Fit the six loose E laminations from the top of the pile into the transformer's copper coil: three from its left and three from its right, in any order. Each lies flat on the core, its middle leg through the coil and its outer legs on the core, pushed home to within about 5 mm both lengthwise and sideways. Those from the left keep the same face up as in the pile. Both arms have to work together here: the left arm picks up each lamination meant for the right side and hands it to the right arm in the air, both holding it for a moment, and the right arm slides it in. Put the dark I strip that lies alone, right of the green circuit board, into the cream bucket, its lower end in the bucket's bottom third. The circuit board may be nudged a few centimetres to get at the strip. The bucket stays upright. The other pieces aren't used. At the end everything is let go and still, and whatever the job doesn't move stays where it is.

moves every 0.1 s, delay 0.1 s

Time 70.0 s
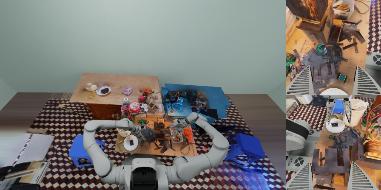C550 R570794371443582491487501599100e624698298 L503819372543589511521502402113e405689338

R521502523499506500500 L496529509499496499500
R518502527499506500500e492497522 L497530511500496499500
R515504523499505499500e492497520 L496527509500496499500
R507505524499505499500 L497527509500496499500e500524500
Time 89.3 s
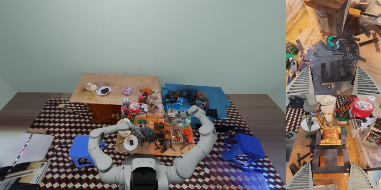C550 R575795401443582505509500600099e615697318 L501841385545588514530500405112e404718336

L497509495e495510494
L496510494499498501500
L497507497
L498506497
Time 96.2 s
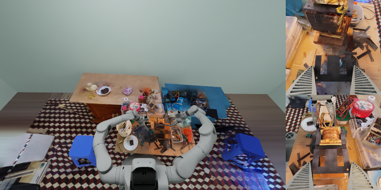C550 R575796401443582505509500600099e615697318 L516817398547588502508498400097e419706345

L520454518502511499500
L518461515502509499500
L514473510501506500500
L511480507501504500500
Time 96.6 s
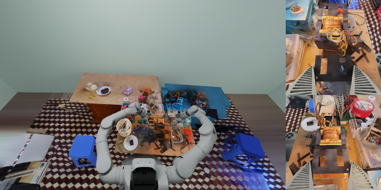C550 R575796401443582505509500600099e615697318 L522801404548588496494498400097e429697347

L509488504e507497501
L507493502
L506497499
L506497499
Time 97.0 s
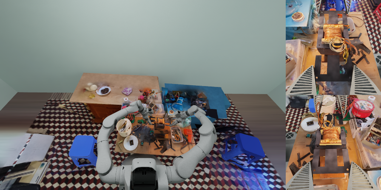C550 R575796401443582505509500600099e615697318 L525797405548588495492499400097e432695348

L507496500
L506495500
L504496500
L505495501
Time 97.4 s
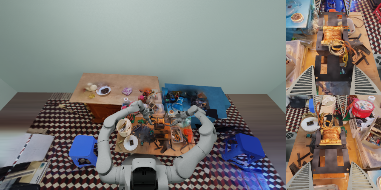C550 R575796401443582505509500600099e615697318 L527797405547588495492499400097e434695348

L506494501
L505495501
L505495501
L505495500
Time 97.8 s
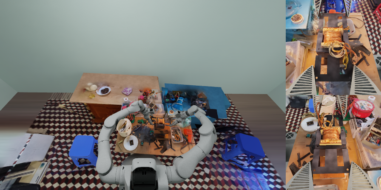C550 R575796401443582505509500600099e615697318 L528796405547588495491499400097e435695348

L504495500
L503495501
L502496501
L502496501
L502496500
L502496500
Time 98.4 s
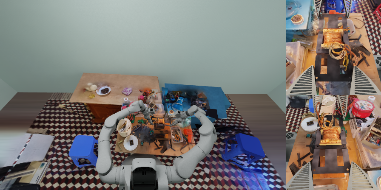C550 R575796401443582505509500600099e615697318 L529796405547588495492499400097e435695348

L501497500
hold
hold
hold
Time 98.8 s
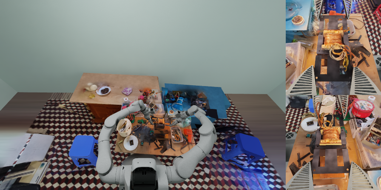C550 R575796401443582505509500600099e615697318 L529795405548588495492499400097e435694348

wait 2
L500500500
L501501500
hold
L502501500
L502501500
L502502500
L503502500
L503502500
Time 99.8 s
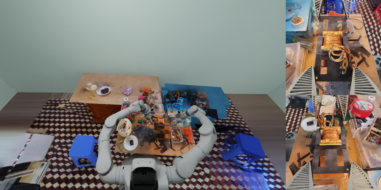C550 R575796401443582505509500600099e615697318 L530795404548588495491499400097e436694348

L504502500
L504502500
L504502500
L503502500
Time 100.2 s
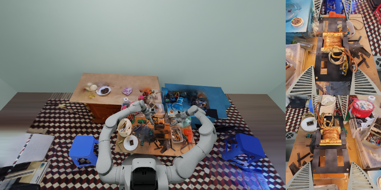C550 R575796401443582505509500600099e615697318 L531795404548588495491499400097e437694348

L504502500
L504502500
L504503500
L503503500
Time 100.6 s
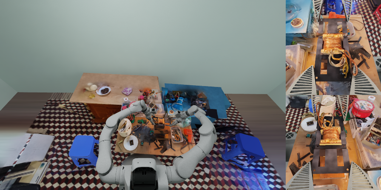C550 R575796401443582505509500600099e615697318 L533794404548588495491499400097e438694348

L504502500
L504502500
L504502500
L503503500
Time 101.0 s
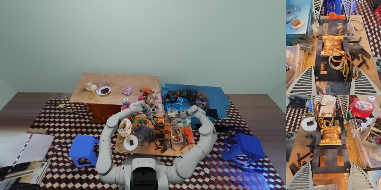C550 R575796401443582505509500600099e615697318 L534794404548588495491499400097e440694348

L504503500
L504502500
L504502500
L504502500
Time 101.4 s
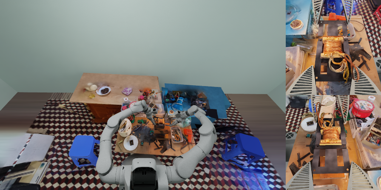C550 R575796401443582505509500600099e615697318 L536795404548588495491499400097e441694348

L505502499
L505503499
L506503500
L507503500
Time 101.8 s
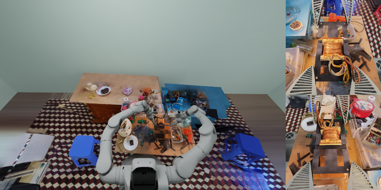C550 R575796401443582505509500600099e615697318 L537795404548588495491499400097e442694348

L507502499
L507502499
L506503499
L506503499
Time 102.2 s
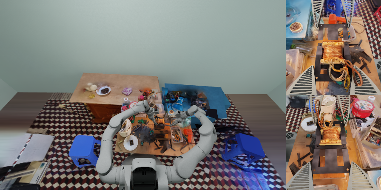C550 R575796401443582505509500600099e615697318 L540795404548588495491499400097e445694348

L507503499
L507502500
L507502500
L507502499
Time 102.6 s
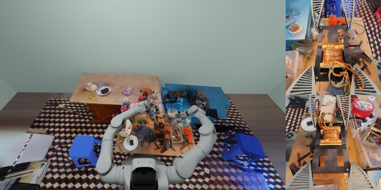C550 R575796401443582505509500600099e615697318 L542795404548588495491499400097e447695348

L507503499
L506503499
L506503499
L506502500
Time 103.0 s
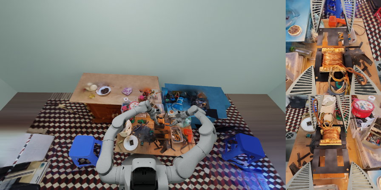C550 R575796401443582505509500600099e615697318 L545795403548588495492499400097e449695348

L504502500
L504502499
L505502500
L505502500
